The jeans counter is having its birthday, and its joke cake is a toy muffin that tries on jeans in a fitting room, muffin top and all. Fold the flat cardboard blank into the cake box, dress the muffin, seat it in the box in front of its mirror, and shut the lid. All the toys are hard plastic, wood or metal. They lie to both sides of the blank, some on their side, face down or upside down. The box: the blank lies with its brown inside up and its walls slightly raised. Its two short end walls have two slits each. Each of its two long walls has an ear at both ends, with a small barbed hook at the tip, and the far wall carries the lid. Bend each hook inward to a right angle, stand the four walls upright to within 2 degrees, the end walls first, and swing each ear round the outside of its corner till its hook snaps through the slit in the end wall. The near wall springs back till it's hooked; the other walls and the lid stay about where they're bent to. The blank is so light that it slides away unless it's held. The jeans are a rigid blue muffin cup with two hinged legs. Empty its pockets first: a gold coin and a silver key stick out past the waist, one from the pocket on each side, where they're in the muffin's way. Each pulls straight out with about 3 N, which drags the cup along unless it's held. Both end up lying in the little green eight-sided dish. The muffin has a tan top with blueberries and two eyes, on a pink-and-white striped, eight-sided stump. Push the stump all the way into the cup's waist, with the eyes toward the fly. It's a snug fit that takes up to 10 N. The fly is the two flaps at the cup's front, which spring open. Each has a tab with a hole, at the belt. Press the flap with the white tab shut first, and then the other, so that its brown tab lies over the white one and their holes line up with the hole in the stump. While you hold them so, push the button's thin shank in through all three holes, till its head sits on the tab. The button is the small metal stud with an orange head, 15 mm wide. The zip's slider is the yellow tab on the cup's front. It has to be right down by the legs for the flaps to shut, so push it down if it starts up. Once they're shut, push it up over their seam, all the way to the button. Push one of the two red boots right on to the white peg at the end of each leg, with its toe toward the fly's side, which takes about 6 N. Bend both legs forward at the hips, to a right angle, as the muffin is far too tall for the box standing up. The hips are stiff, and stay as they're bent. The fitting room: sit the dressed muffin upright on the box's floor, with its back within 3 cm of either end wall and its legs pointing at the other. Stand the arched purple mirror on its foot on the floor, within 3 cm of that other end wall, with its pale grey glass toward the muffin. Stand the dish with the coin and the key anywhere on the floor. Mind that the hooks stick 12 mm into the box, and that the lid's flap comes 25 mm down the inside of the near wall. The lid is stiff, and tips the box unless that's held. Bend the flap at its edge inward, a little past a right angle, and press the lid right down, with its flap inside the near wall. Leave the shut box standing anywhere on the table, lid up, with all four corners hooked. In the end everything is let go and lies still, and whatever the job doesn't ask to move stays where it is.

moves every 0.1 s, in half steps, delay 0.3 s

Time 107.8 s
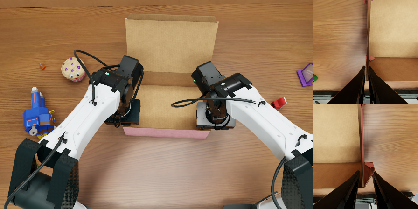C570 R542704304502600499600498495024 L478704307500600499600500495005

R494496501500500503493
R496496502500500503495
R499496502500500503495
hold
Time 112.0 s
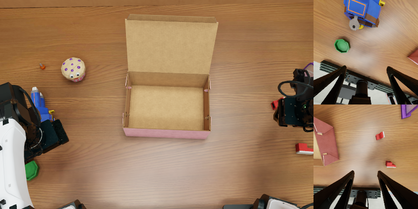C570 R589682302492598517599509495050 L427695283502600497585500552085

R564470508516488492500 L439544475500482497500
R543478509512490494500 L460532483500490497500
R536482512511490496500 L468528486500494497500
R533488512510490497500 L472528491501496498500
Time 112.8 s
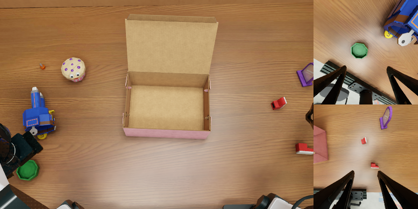C570 R607676300497596528600503500050 L410704276502600499572499570085

R519492512506496499500 L485516496
R520490513506496499500 L485516496501498498500
R520492513506496499500 L485516496
R519492512506498499500 L485516496501496498500
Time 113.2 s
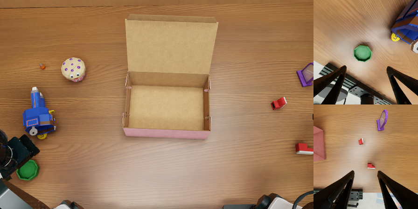C570 R610675300498596529600501502050 L407707275502600499570499572085

R514494511506498499500 L490512497
R512494511 L493508500
R509496512 L494506501
R506496512 L496504502
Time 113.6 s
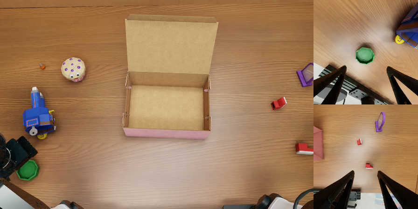C570 R613675301499595530600500504050 L406709274502600499568499573085

R506496512 L496504502
R506496512 L496504502
R506496509 L497504500
R504498505
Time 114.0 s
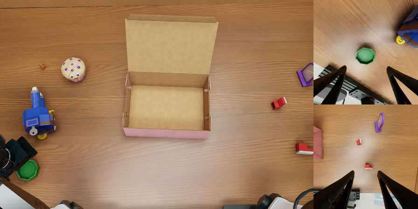C570 R613675301499595531600500504050 L405709274503600498568499573085

hold
hold
hold
hold
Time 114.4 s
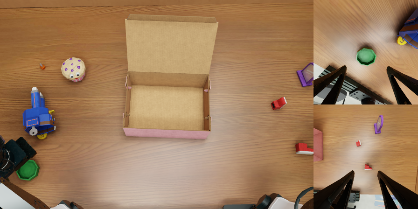C570 R614674302498595532600500504050 L405710274503600499568499573085

L500520500500514500500
L500538500500524500500
L502536497498524499500
L504532495497522498500
L500528500498520499500
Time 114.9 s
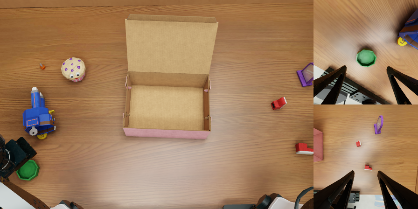C570 R614674302498595532600500504050 L404712274502600499570499571085

L501528498498518499500
L502522497498514499500
L501516498500508500500
L500516497
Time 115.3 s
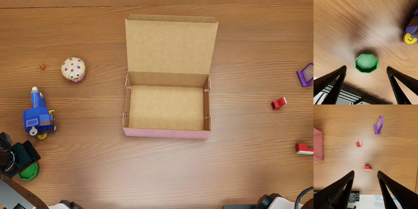C570 R614674302498595532600500504050 L404718274502600499578499563085

L501516498
L501518498
L501516498
L501510498
